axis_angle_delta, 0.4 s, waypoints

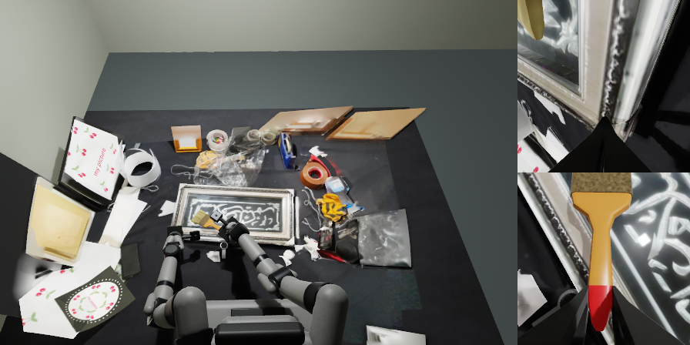R 519 149 79, 30 41 -86, 81 -58 1, 20. L 525 376 41, 55 15 -83, -83 -4 -56, 0. Camera -85 10 1462, 56 -2 -83, -3 -100 1

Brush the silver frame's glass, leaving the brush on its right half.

right position: -0.7 -6.3 -0.6; rotation: -0.64 0.58 -0.50 4.0; gripper: 0.0
left position: -0.8 -0.1 -1.0; rotation: -0.17 0.98 -0.11 2.1
